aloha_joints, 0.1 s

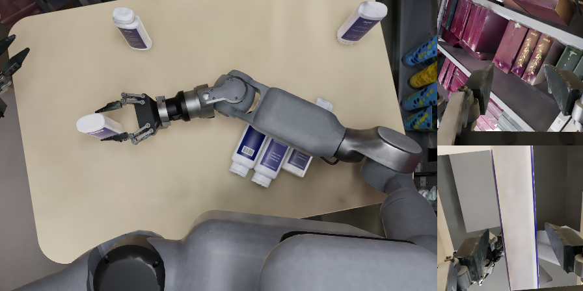R joints -23 85 -47 78 -144 -6 40, 230 379 120, -34 94 -1, -94 -34 -1, 61. L joints 143 -27 -91 -86 89 0 -69, 349 519 258, 80 -60 -8, 52 75 -40, 52. Camera 146 117 1045, 7 0 -100, 11 -99 0
[2.495, -0.475, -1.592, -1.506, 1.554, -0.005, -1.208, 0.58, -0.402, 1.480, -0.815, 1.355, -2.507, -0.105, 0.691, 0.70]

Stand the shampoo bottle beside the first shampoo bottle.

[2.495, -0.475, -1.592, -1.506, 1.554, -0.005, -1.208, 0.59, -0.408, 1.507, -0.820, 1.331, -2.506, -0.114, 0.685, 0.68]
